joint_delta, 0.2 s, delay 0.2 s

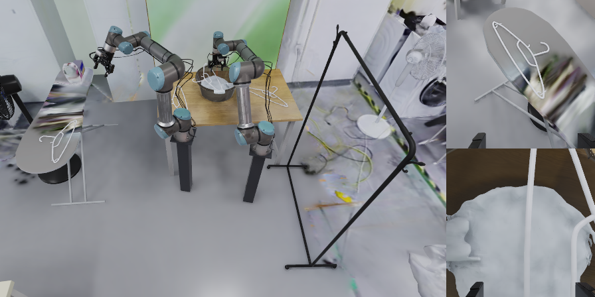R joints 117 -59 66 -97 -90 -2, 568 153 211, -1 0 -100, -50 87 0, 88. L joints 145 -92 91 -97 -59 76, 76 862 394, -33 41 -85, 37 88 28, 87. Camera -1387 -127 1539, 65 5 -76, 16 -98 7

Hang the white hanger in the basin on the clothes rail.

R501500527469496501460
